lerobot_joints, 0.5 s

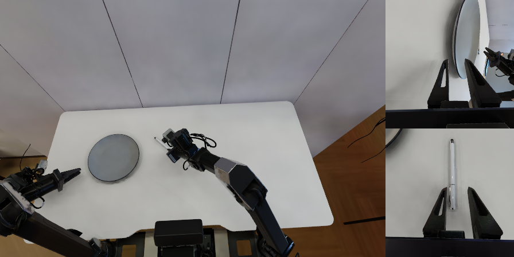R joints 44 130 -91 6 2 -1, 394 51 46, 49 50 -71, 71 -70 0, 32. L joints 48 118 -63 42 -62 20, 296 444 48, 60 -64 -48, 18 -48 86, 27. Camera 13 -31 888, 49 -1 -87, -4 -100 0
{"right_j1.pos": 43.8, "right_j2.pos": 129.8, "right_j3.pos": -90.8, "right_j4.pos": 6.1, "right_j5.pos": 2.4, "right_j6.pos": -1.1, "right_grip.pos": 33, "left_j1.pos": 47.9, "left_j2.pos": 118.4, "left_j3.pos": -63.2, "left_j4.pos": 42.4, "left_j5.pos": -61.8, "left_j6.pos": 19.8, "left_grip.pos": 28}

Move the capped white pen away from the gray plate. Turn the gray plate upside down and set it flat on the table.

{"right_j1.pos": 44.6, "right_j2.pos": 139.0, "right_j3.pos": -101.8, "right_j4.pos": 7.9, "right_j5.pos": 2.6, "right_j6.pos": -1.3, "right_grip.pos": 33, "left_j1.pos": 40.6, "left_j2.pos": 117.3, "left_j3.pos": -54.5, "left_j4.pos": 21.0, "left_j5.pos": -61.9, "left_j6.pos": 4.2, "left_grip.pos": 27}
